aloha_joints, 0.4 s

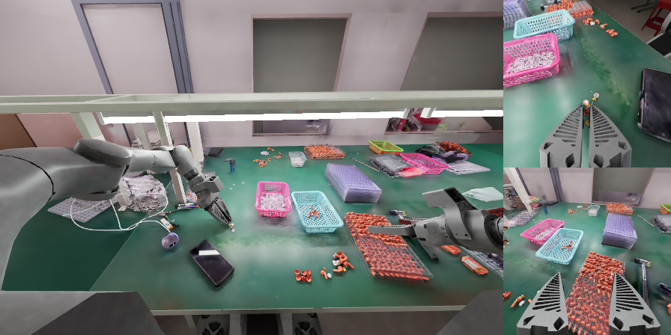R joints -129 -42 57 -137 51 -65 22, 166 -420 131, 71 18 -68, 25 -97 0, 118. L joints 2 29 121 -37 -49 -29 -73, 304 134 21, -15 -51 -85, -93 36 -5, 14. Base. Camera -242 24 570, 88 0 -47, 0 -100 -1
[0.027, 0.509, 2.109, -0.644, -0.862, -0.500, -1.280, 0.11, -2.256, -0.738, 0.990, -2.394, 0.895, -1.127, 0.390, 0.99, 0.000, 0.000, 0.000]

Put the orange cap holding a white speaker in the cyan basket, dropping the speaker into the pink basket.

[-0.023, 0.568, 2.122, -0.755, -0.868, -0.439, -1.253, 0.00, -2.256, -0.738, 0.990, -2.394, 0.895, -1.127, 0.390, 0.99, 0.000, 0.000, 0.000]
